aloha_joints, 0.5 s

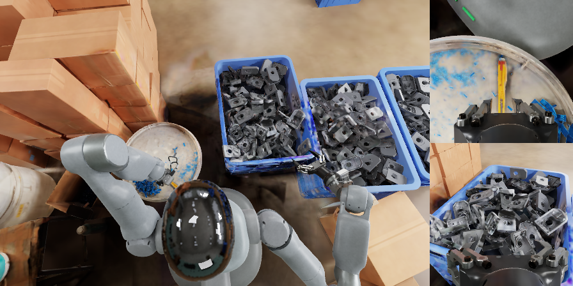R joints -132 50 112 122 53 -34 -52, 302 -454 216, 76 33 -57, 39 -92 0, 97. L joints 95 81 -29 -138 -47 2 10, 242 227 41, 0 1 -100, -80 60 0, 34. Camera 50 -33 1153, 34 -1 -94, -5 -100 -1
[1.656, 1.417, -0.504, -2.409, -0.827, 0.043, 0.173, 0.35, -2.306, 0.880, 1.955, 2.126, 0.920, -0.591, -0.909, 1.00]

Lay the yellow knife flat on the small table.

[1.751, 1.303, -0.544, -2.387, -0.759, 0.150, 0.188, 0.35, -2.306, 0.880, 1.955, 2.126, 0.920, -0.591, -0.909, 1.00]
